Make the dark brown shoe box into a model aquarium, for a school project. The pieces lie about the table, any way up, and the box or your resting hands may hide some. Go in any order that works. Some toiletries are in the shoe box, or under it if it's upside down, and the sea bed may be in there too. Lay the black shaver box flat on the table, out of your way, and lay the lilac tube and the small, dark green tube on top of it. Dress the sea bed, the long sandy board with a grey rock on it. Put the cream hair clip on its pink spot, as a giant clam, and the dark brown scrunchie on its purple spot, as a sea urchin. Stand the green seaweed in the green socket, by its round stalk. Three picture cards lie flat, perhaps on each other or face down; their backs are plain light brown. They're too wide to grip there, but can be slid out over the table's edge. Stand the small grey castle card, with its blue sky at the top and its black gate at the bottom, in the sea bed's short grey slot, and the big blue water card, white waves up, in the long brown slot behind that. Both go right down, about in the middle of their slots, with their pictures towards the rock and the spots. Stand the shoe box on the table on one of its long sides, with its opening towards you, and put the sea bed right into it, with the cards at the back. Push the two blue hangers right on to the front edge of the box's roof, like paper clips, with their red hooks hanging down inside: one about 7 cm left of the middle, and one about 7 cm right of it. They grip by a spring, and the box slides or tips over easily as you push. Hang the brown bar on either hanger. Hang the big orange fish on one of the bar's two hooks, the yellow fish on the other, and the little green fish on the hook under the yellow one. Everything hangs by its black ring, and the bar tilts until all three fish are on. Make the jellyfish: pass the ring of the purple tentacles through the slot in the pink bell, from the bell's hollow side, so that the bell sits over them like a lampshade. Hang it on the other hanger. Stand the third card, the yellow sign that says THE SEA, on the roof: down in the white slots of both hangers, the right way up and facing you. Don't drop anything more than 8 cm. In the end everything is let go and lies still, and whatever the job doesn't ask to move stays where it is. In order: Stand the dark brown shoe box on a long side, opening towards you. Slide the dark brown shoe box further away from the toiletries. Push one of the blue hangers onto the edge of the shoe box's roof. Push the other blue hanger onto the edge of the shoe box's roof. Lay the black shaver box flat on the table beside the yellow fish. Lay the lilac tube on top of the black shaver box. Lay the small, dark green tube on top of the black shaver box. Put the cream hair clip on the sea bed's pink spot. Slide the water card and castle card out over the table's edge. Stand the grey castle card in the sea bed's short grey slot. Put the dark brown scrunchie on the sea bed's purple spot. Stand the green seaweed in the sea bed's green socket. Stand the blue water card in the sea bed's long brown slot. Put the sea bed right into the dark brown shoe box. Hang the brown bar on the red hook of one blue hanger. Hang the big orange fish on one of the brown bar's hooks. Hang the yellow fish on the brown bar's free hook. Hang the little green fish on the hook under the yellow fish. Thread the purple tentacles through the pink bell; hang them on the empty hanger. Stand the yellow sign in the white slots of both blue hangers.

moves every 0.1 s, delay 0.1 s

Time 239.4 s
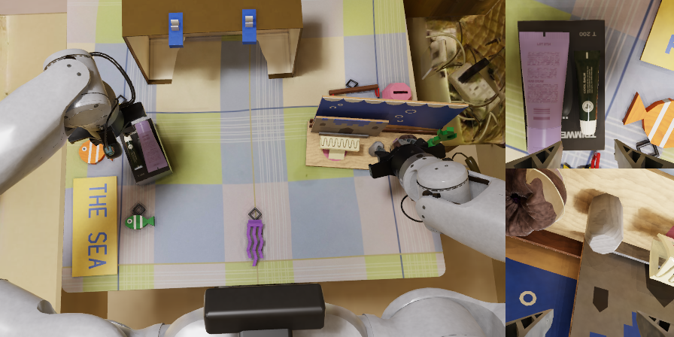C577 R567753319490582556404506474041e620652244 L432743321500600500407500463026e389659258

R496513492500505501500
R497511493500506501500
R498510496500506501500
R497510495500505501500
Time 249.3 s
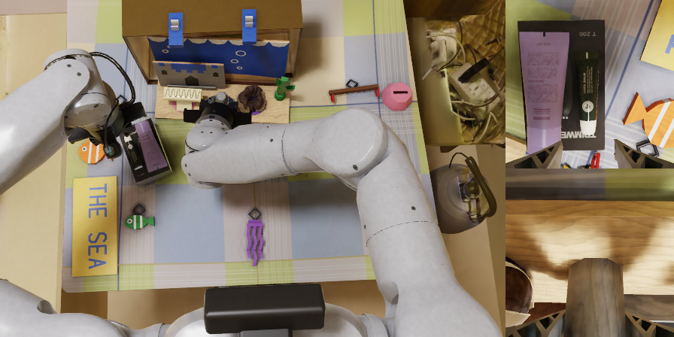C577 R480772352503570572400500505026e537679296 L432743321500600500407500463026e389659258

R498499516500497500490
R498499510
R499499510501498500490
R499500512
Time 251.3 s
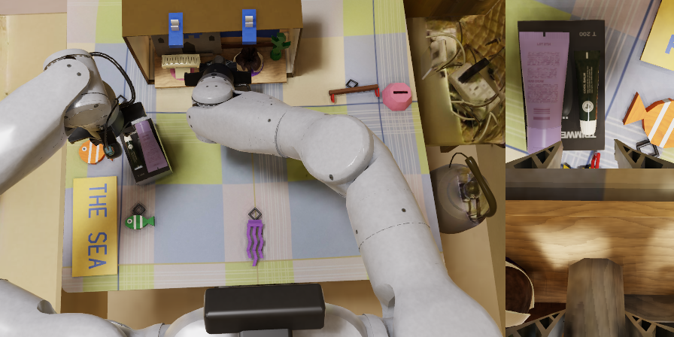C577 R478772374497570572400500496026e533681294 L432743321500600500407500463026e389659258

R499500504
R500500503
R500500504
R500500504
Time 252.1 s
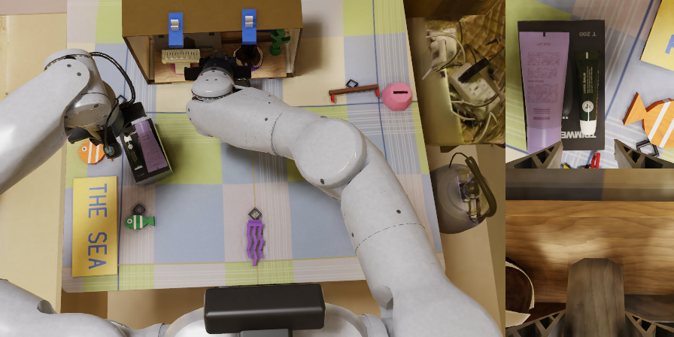C577 R478772377497570572400500496026e530682292 L432743321500600500407500463026e389659258

R499502503
R499502502
hold
hold
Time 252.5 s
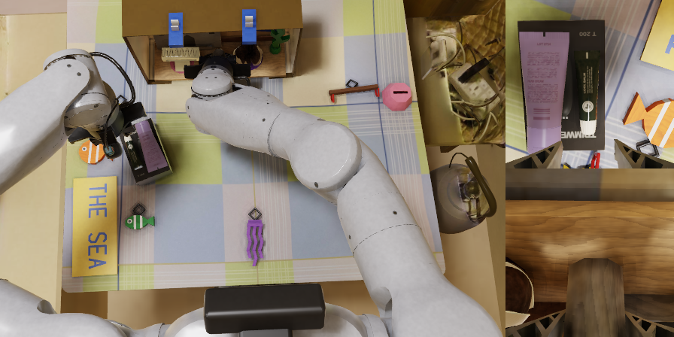C577 R478772378497570572400500496026e529683291 L432743321500600500407500463026e389659258

hold
hold
R500501499500499500514
R500501499500499500513
R500501499500500500510
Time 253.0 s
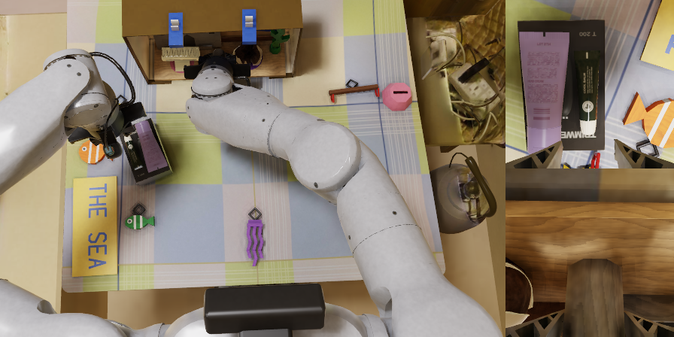C577 R477773378496569572400499496032e529683291 L432743321500600500407500463026e389659258

R503500501
R502500501
hold
R501493493
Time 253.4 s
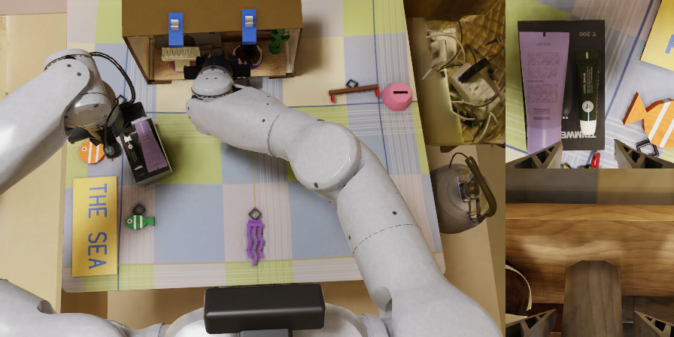C577 R478773378497569572400499496037e529682292 L432743321500600500407500463026e389659258

R501487485
R503476477
R506468471
R513468471496505505500
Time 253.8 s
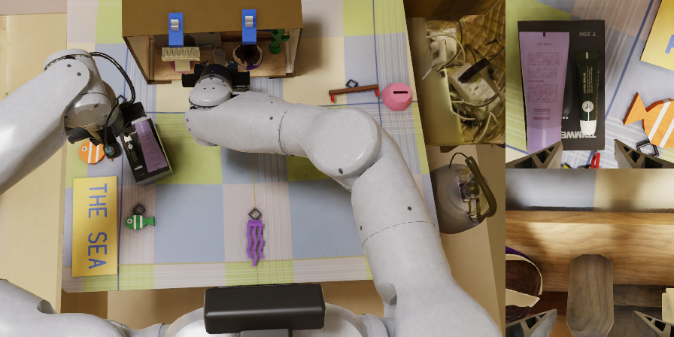C577 R478766369497569572400500496037e536676296 L432743321500600500407500463026e389659258

R522471473492510508500
R529471476492512509500
R528472476492512510500
R529473475491512510500
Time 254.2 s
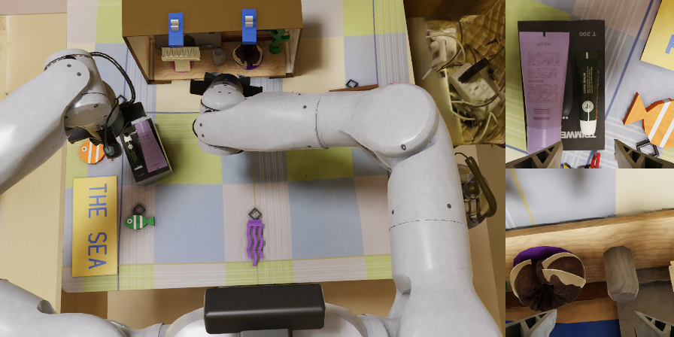C577 R485755357498576564401489510037e551667300 L432743321500600500407500463026e389659258

R529473475492513511500
R519483487496508506500
R509494498
R502499500
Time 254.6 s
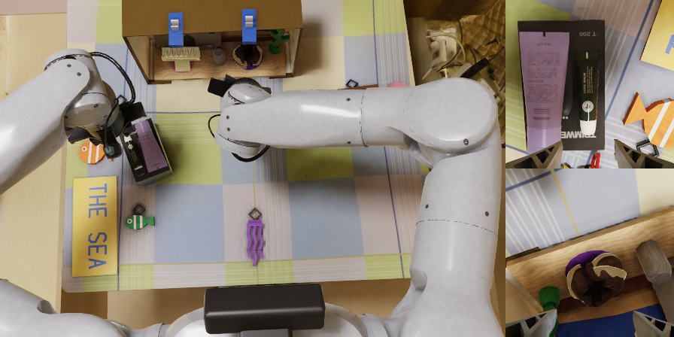C577 R494747350497582558405480523037e565662299 L432743321500600500407500463026e389659258

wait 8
R513503503499503500500e508502498
R545510511495509498500e523506493
R583519516492517497500e539510486
R607524515491522496500e547511479
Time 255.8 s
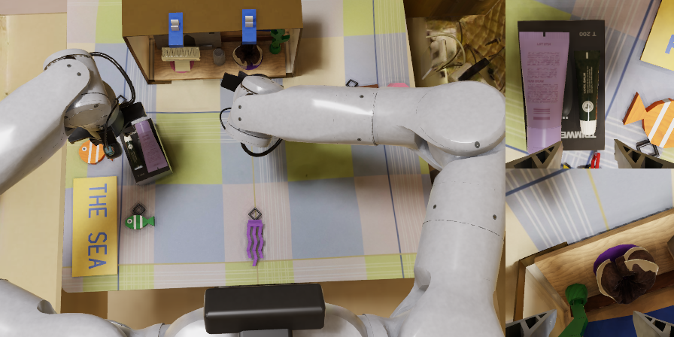C577 R505749353503584554407483532037e570663298 L432743321500600500407500463026e389659258

R605523505491521496500e544510478
R574516500493515497500e530506483
R533507499497507499500e512503492
R507502500
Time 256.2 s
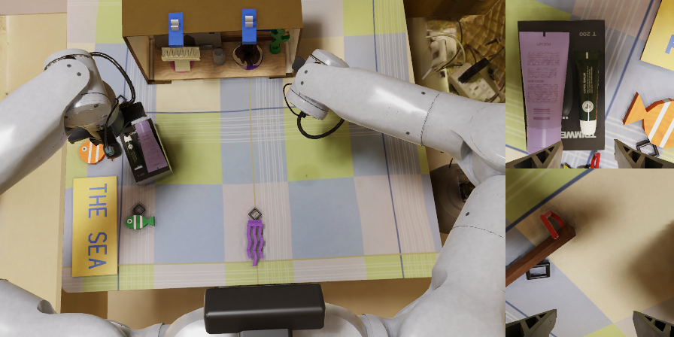C577 R538756356519589542416493554037e584666291 L432743321500600500407500463026e389659258

hold
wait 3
R502501500499501500500e499500501
R508505501497504499500e497501502
R517509503495509499500e494502503
